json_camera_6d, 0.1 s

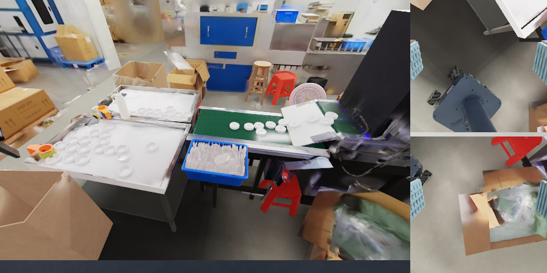R 492 73 383, 1 54 84, 74 -57 36, 84. L -492 73 390, 2 51 86, 74 -59 33, 84. Base. Camera 838, -1 -76 -65
{"right": {"position": [0.492, 0.073, 0.383], "rotation": [-0.671, -0.622, 0.404, 0.741, -0.569, 0.356], "gripper": 0.084}, "left": {"position": [-0.492, 0.073, 0.390], "rotation": [-0.674, -0.627, 0.390, 0.738, -0.589, 0.329], "gripper": 0.084}, "base": [0.000, 0.000, 0.000]}

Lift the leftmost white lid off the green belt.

{"right": {"position": [0.492, 0.073, 0.383], "rotation": [-0.672, -0.621, 0.404, 0.741, -0.569, 0.356], "gripper": 0.084}, "left": {"position": [-0.492, 0.073, 0.390], "rotation": [-0.675, -0.626, 0.391, 0.738, -0.589, 0.330], "gripper": 0.084}, "base": [0.010, -0.002, 0.002]}
